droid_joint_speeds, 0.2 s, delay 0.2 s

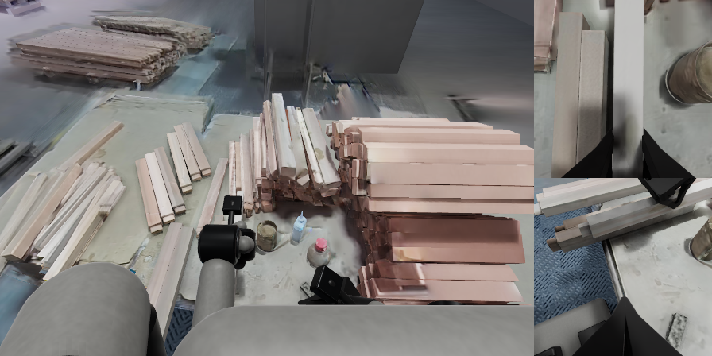R joints -10 76 -76 -138 10 7 6, 243 -15 147, 34 74 -58, 91 -41 1, 0. L joints 34 3 -13 -142 -12 79 1, 409 137 85, 50 0 -87, -2 -100 -1, 18. Torso joints 709. Base. Camera 62 61 681, 70 0 -71, 0 -100 1

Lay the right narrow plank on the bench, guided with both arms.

[0.00, 0.00, 0.00, 0.00, 0.00, 0.00, 0.00, 1.00, 0.00, 0.00, 0.00, 0.00, 0.00, 0.01, 0.00, 1.00, 0.000, -0.048, -0.010, 0.00]
